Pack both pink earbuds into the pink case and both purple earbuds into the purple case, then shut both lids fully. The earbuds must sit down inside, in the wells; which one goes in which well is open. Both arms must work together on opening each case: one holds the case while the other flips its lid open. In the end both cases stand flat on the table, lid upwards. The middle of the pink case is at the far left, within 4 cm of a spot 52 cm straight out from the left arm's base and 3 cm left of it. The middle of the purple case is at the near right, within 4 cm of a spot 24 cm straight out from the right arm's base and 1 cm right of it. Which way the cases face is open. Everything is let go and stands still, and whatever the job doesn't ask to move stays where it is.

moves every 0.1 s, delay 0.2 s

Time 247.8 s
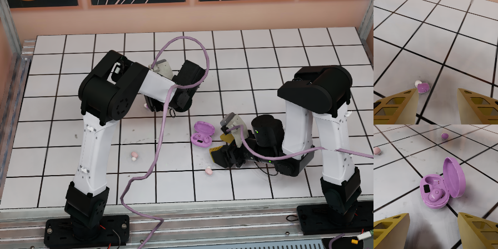C548 R522778477425541551556500583054 L480770519459555572586497552037

L486505499503492505500
L490507499501495505500
L492506500500496505500
L492507499499496505500
L493507499499497505500
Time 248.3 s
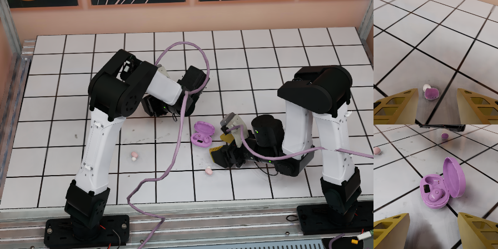C548 R522778477425541551556500583054 L476773518450552570580498559037

L493508499499497505500
L493507499499498505500
L493507499499498505500
L493506499499498504500
L493505499500498504500
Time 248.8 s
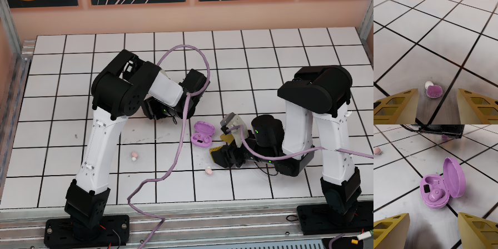C548 R522778477425541551556500583054 L476775518449552568580500560037

L493504499500498504500
L493503500500498504500
L493503500500498504500
L493503500500498504500
L494502500500498504500
L494501500500498503500
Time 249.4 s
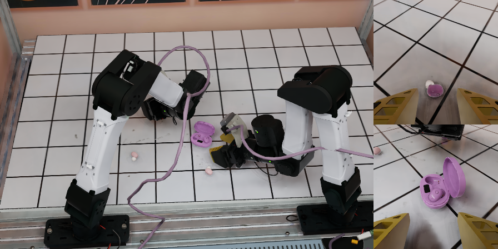C548 R522778477425541551556500583054 L476776518448552568580501560037

L495499500
L497498501
L498499501
hold
hold
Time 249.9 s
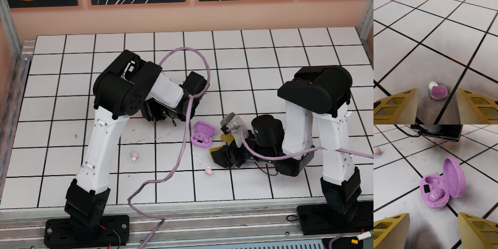C548 R522778477425541551556500583054 L474777518446551567579503561037

hold
hold
hold
hold
hold
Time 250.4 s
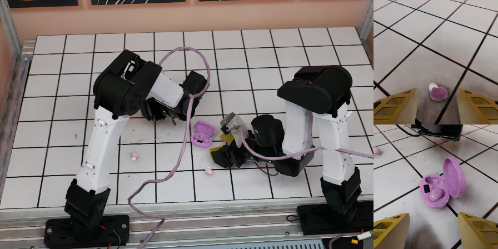C548 R522778477425541551556500583054 L474777518445551567579503562037

L499505502
L499509503
L499511503
L501509504
L502507505502500498500
L503506505503500498500
L503506505503500498500
L504505505503500498500
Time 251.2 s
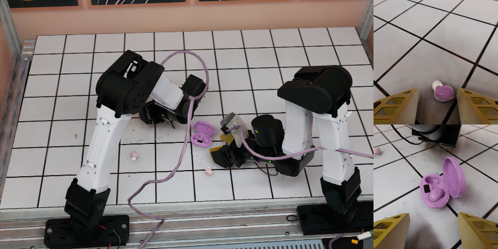C548 R522778477425541551556500583054 L473781518444551565578506562037

L504503505503500497500
L503503504502500498500
L503503502
L503503502
L502503501
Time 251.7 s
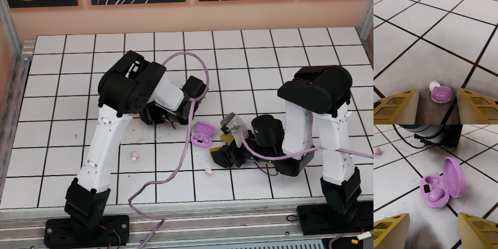C548 R522778477425541551556500583054 L473782519443550565577505563037

L503503501
L502503501
L502503500
L501503500
L501503499
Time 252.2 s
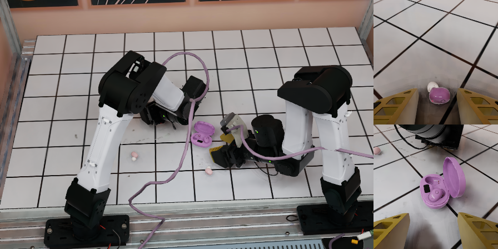C548 R522778477425541551556500583054 L473782519444550566577503563037

L501502499
L500502498
L500502498
L500502498
L500502498
L500502498
L500502498
L500502498
L500502498
L500502498
L500502499
L500502498
L500502498
L500502498
L500501498
L500499498
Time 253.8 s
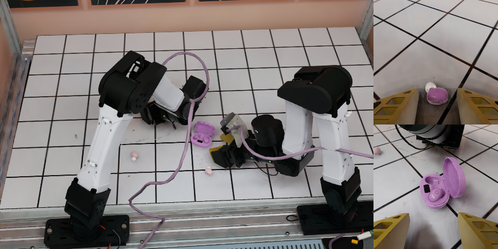C548 R522778477425541551556500583054 L474782520444549567577502563037

L500500498499501500493
L500499498499501500493
L499499498499501500486
L499499497498500501486
L499499498498501501490
L499499498
L499499498
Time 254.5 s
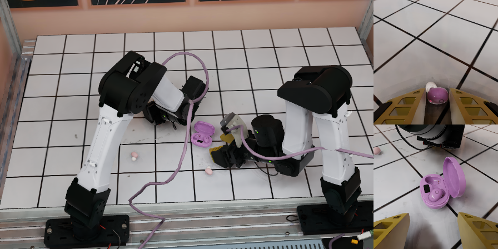C548 R522778477425541551556500583054 L474782520445549567577500563020

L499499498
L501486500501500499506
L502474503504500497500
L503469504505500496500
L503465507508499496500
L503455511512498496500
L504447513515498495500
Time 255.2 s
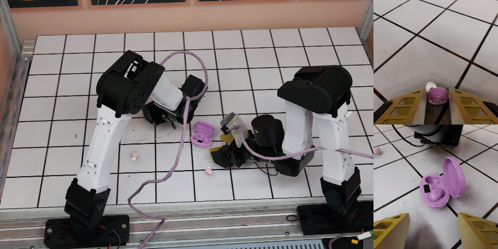C548 R522778477425541551556500583054 L474782519447553566579501562020

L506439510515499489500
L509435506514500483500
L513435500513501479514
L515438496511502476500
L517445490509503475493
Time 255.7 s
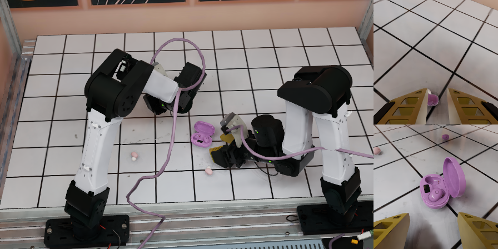C548 R522778477425541551556500583054 L477769519456555571580488559019

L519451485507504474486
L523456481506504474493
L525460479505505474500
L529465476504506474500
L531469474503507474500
